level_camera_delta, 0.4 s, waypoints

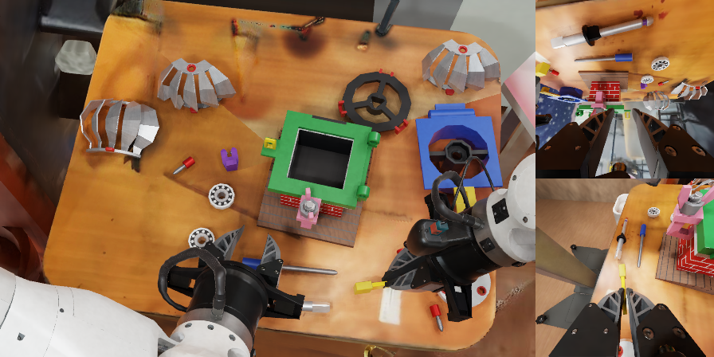R 155 878 237, -57 81 -11, -9 7 99, 5. L -16 810 270, 19 55 81, -97 -1 24, 29. Camera 924, 0 92 39, 100 0 0

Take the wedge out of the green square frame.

R503508499501497500495 L500500500500500500501
